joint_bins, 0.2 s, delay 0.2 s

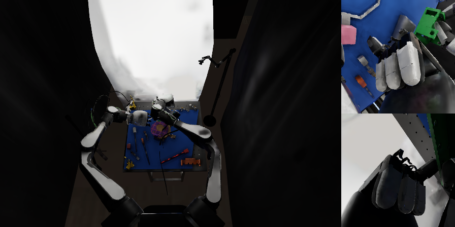R joints -7 -114 105 -66 -67 11, 572 8 98, 15 38 -91, -94 35 -1, 4, tips 47 88 63, 48 58 68, 27 75 4, 40 74 -11, 54 71 -26. L joints 25 -77 111 95 -70 24, 526 161 43, -8 1 -100, -16 -99 0, 39, tips 29 -108 73, 29 -45 76, 13 -73 13, 26 -76 -3, 41 -77 -15. Camera -139 -24 1206, 53 0 -85, 0 -100 0

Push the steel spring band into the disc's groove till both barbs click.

128 128 128 128 128 128 0 128 128 128 128 128 128 128 128 128 128 128 128 128 128 128 135 123 136 122 125 134 99 128 128 128 128 128 128 128 128 128 128 128 128 128 128 128
